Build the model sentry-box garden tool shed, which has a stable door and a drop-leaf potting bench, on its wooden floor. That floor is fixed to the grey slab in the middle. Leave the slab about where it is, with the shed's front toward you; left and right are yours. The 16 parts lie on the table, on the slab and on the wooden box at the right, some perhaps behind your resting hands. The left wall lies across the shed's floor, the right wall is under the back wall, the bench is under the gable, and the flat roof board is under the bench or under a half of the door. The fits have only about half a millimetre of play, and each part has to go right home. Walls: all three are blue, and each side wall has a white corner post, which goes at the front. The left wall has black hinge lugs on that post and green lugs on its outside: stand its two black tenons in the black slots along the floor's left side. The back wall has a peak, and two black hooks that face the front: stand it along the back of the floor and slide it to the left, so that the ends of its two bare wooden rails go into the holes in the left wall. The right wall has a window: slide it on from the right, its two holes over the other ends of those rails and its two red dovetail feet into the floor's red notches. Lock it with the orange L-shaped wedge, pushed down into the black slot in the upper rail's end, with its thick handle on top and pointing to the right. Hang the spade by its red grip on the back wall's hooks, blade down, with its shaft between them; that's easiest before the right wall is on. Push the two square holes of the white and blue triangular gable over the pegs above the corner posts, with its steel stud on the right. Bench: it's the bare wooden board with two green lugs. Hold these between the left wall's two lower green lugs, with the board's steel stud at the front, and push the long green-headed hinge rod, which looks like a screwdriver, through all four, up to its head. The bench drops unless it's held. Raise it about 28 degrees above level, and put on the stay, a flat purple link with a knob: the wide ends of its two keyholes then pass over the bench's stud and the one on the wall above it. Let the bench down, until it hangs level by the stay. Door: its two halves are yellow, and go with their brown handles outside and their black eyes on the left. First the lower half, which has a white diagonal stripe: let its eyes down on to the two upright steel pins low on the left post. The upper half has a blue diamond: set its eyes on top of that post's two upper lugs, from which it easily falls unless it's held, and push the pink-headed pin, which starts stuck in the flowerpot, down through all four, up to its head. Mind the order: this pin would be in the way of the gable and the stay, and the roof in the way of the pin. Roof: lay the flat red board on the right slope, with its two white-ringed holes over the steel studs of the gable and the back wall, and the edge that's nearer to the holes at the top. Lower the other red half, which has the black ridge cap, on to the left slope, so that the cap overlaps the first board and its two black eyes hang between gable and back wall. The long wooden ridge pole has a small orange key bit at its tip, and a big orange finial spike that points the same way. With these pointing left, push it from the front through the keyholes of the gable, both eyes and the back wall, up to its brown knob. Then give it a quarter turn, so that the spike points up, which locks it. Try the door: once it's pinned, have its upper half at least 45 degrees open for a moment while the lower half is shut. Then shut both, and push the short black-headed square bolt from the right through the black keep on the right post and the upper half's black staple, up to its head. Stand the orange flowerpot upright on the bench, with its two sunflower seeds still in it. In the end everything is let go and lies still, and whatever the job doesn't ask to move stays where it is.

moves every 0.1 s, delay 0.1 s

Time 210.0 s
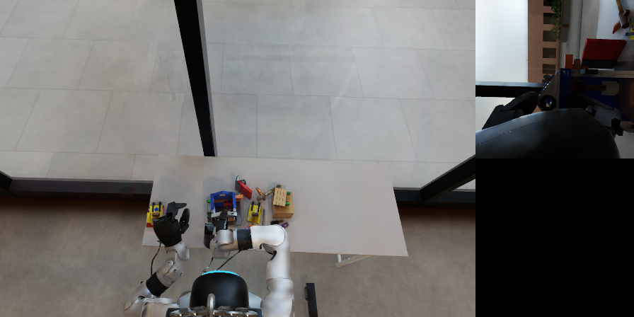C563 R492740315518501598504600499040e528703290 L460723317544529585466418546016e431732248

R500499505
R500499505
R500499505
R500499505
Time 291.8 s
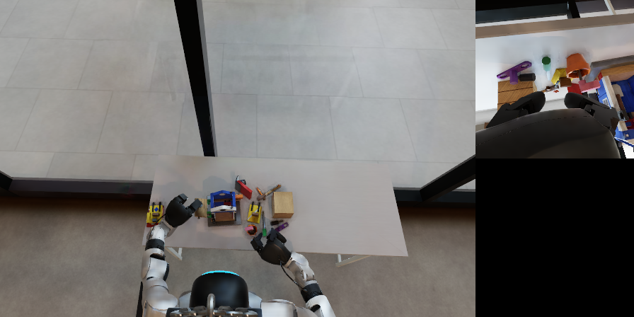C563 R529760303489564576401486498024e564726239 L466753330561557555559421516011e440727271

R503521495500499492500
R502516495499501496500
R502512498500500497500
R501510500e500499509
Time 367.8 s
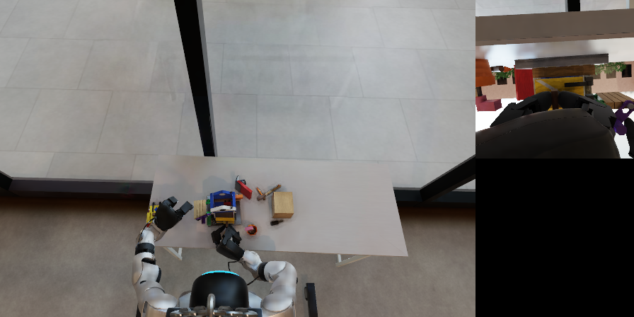C563 R494763313500526597400495501007e537733270 L458751327562556555558420516025e435726267

R501502501
R501502501
R502502501
R502502501
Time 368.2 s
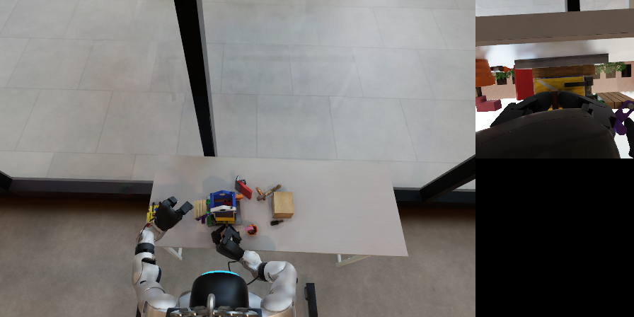C563 R494763313499526597400494501007e537733270 L458751327562556555558420516025e435726267

R501501500
R501501501500498500497
R500500502500495500497
R500500504500493500497
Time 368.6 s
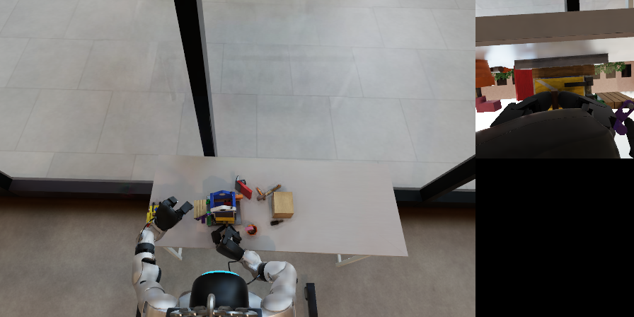C563 R494763313498526597400494500007e537733269 L458751327562556555558420516025e435726267

R501500504500492500497
R500500503500494500497
R500499502
hold
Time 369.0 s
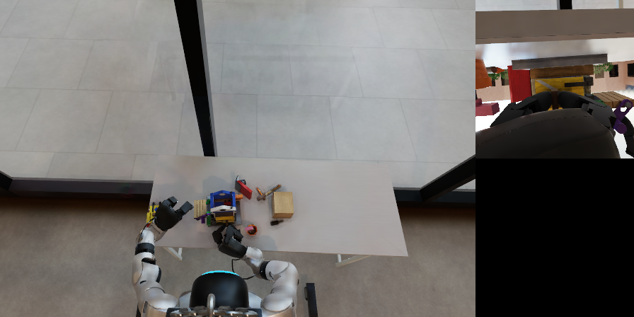C563 R494764314491526596400494492007e539733269 L458751327562556555558420516025e435726267

hold
hold
R500499500500500500520
R500500500500500500520
R499499500500499500514
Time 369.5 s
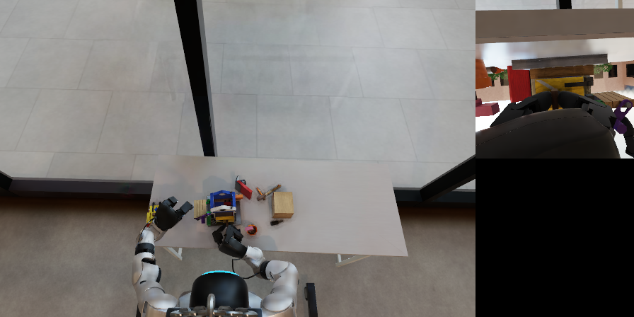C563 R494764314491526596400494492009e539733270 L458751327562556555558420516025e435726267

R500498500501499500510
R499498500501500500507
R500499499500500500506
R500499500501500500505
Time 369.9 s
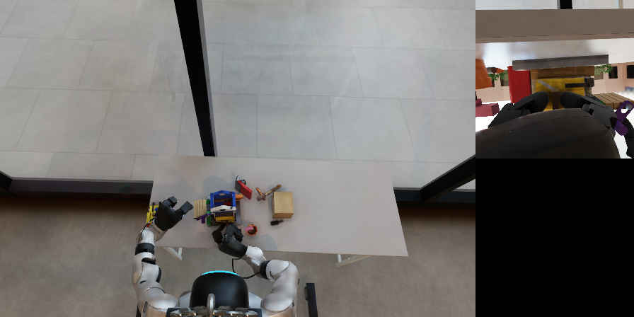C563 R495764314491527596400494493016e539732270 L458751327562556555558420516025e435726267

R499499499501499501505
R500500500501500500505
hold
hold
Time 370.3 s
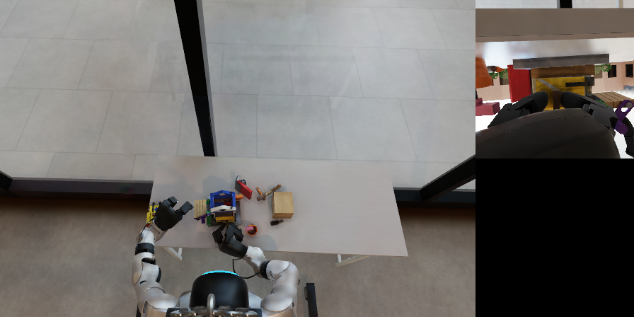C563 R495763314491525596400495492016e539732270 L458751327562556555558420516025e435726267

hold
hold
R500500497
R501499494
R499498489
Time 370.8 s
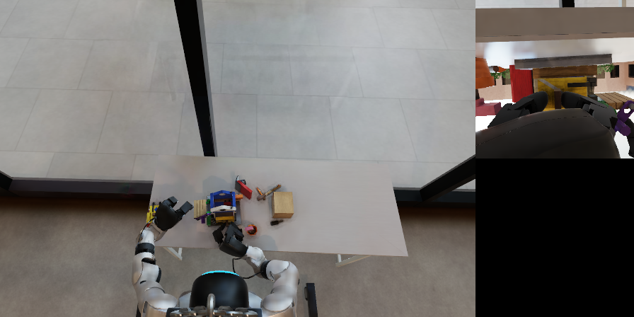C563 R495764314492526596400495493017e539732270 L458751327562556555558420516025e435726267

R499497489
R500497491
R500497491
R500497491
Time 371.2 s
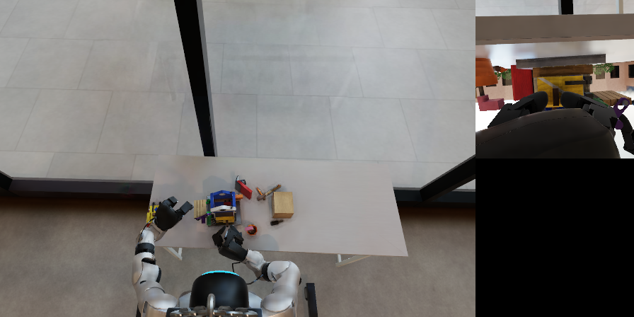C563 R495763311492526596400494493017e540732270 L458751327562556555558420516025e435726267

R500496491
R500497492
R500498494
R500499497
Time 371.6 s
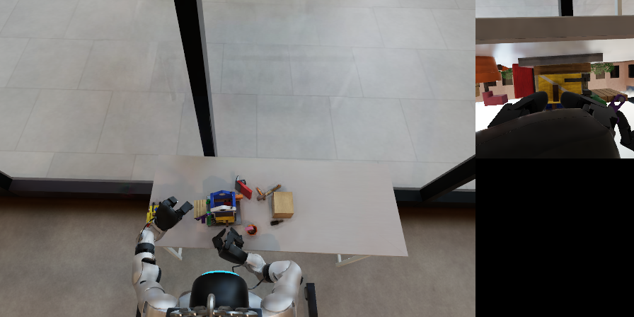C563 R495762308492526596400494493017e541731270 L458751327562556555558420516025e435726267

hold
hold
hold
R507495497
R513490495500500501500
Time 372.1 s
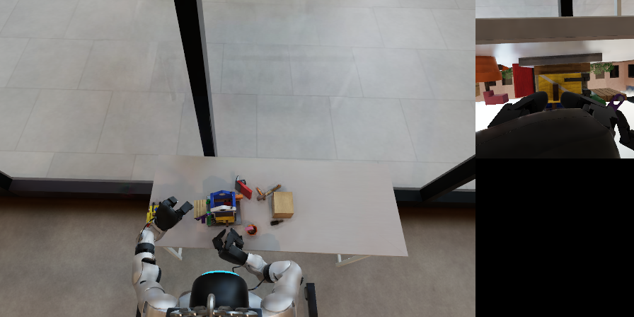C563 R495762308492526596400495493017e542731270 L458751327562556555558420516025e435726267

R521485493499502502500
R524483491498502504500
R528481491497505506500
R529480492496508509500
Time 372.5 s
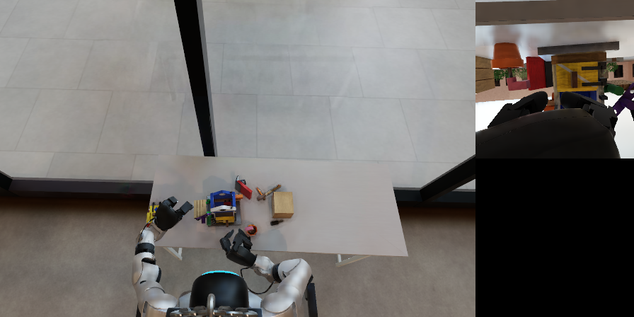C563 R504758306495527596400493497017e549727270 L458751327562556555558420516025e435726267

R529479494495512512500
R530479496494515514500e528495474
R526479498494517515500e525498469
R521479501495517515500
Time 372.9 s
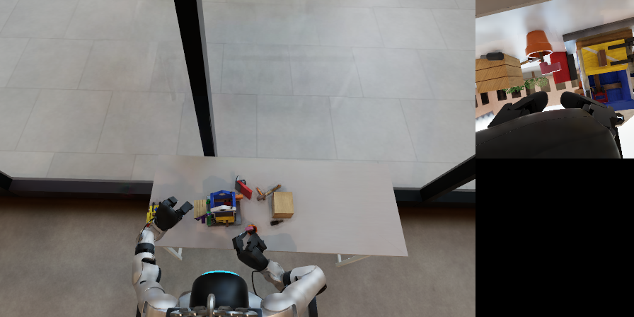C563 R516752304506534594403480513017e557724265 L458751327562556555558420516025e435726267

R516479504496516515500
R517482504496516515500
R517485505495517515500
R517487505494517515500e504503482
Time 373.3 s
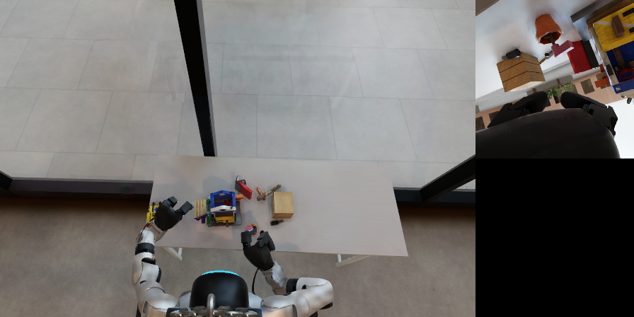C563 R522747304517542589412465533017e562724257 L458751327562556555558420516025e435726267

R518488505494517515500e503504482
R518489507493517514500
R517489511494517514500
R516491510493517515500
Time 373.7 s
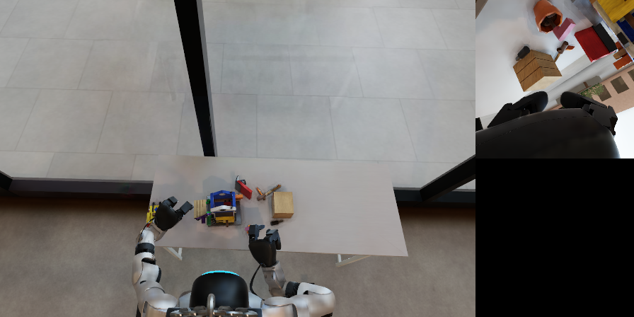C563 R528743306527553581428455553017e562725253 L458751327562556555558420516025e435726267

R518494514493517515500e496507494
R518494518494517516500e495508496
R516499529496512511500
R512501535498507506500
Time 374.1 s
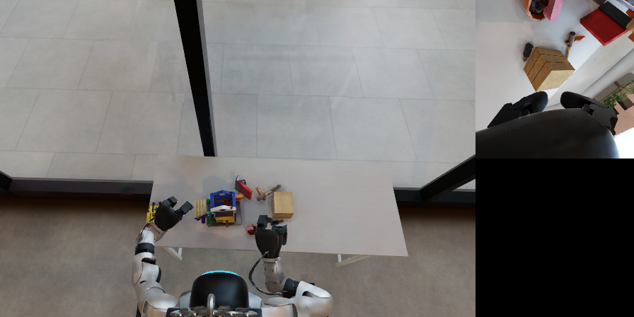C563 R534742311531564570449449569017e561727252 L458751327562556555558420516025e435726267

R511506535499503502500
R508506523
R503507519
R498506517
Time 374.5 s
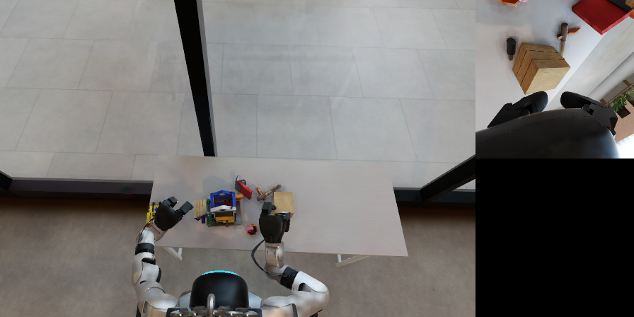C563 R537744321532566568454449572017e559727257 L458751327562556555558420516025e435726267

R496506517
R498504515
R499503513
R499502511
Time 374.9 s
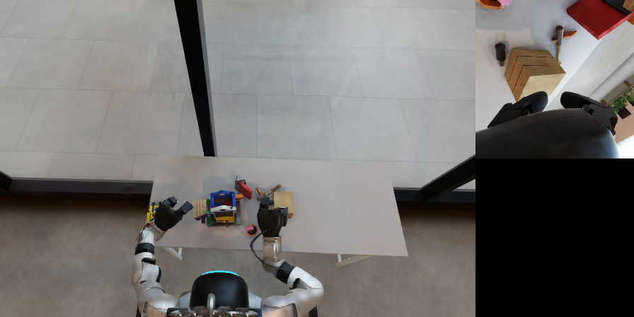C563 R535746326532566568454449572017e556729260 L458751327562556555558420516025e435726267

R499501510
R499501509
R499501509
R499500508
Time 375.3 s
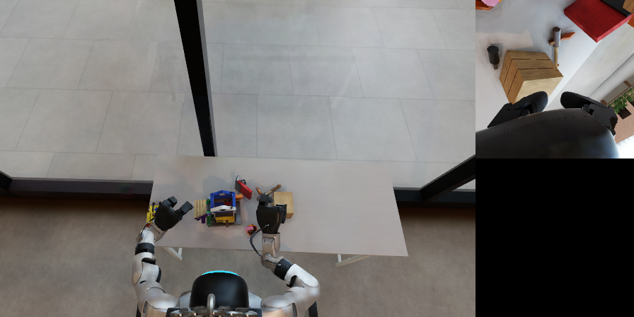C563 R535748329532566567454449572017e554730261 L458751327562556555558420516025e435726267

R499498506
R500497504
R500496503
R500496502
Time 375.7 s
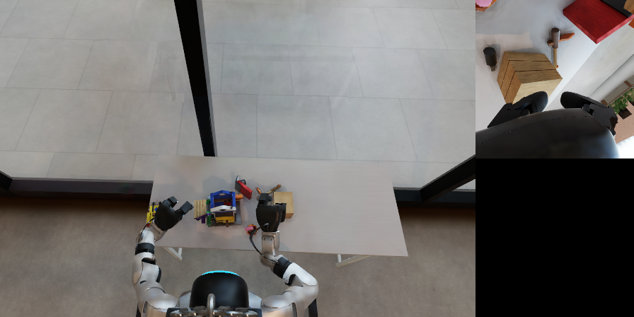C563 R535749330532567567454449573017e553730262 L458751327562556555558420516025e435726267

R500496502
R500496502
R499497502
R499498501
hold
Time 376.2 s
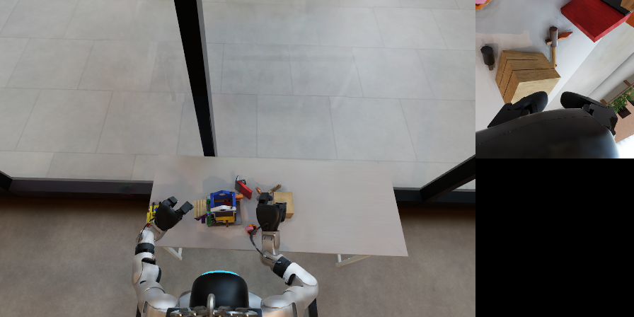C563 R535748331532566568454448572017e553730262 L458751327562556555558420516025e435726267

hold
hold
L497498498498495495519
L493497497496490490519
L490493497496485485516
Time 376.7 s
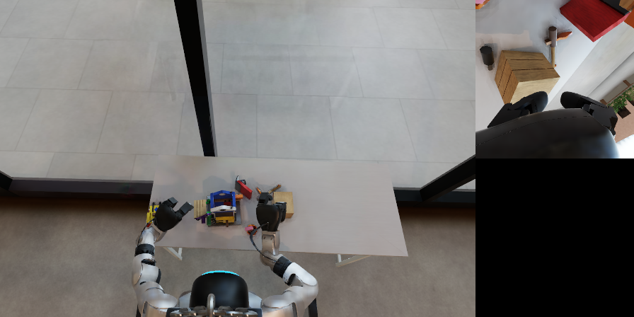C563 R535748331532566568454448572017e553730262 L457752326561556556554419522033e435728265

L490491499497484484511
L489491499497484483508
L488492500497484483507
L488494499497484484506
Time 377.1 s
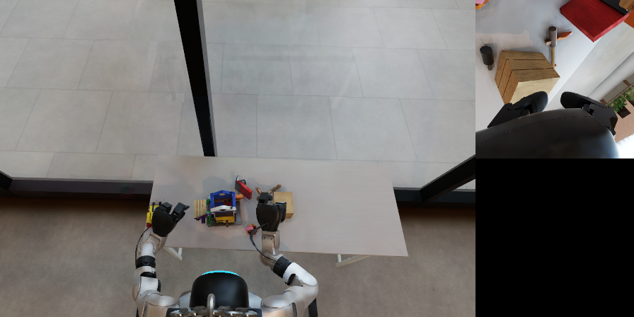C563 R535748331532566568454448572017e553730262 L454751325560549563536413534038e435732257

L488495498496484484505
L488496498496484484505
L488496498496484484500
L488497497496484485500
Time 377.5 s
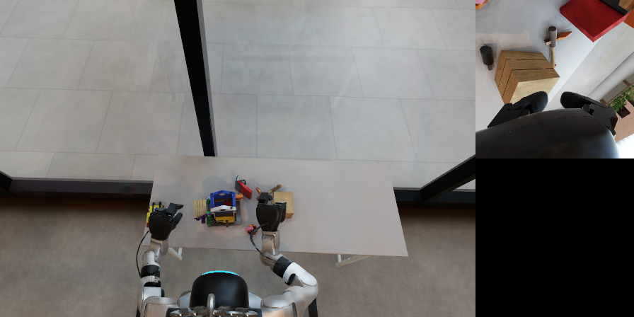C563 R535748331532566568454448572017e553730262 L450751324555543572511411544040e439736251

L488498497496484485500
L489499497496485486500
L491499497496487487500
L493500497497490490500
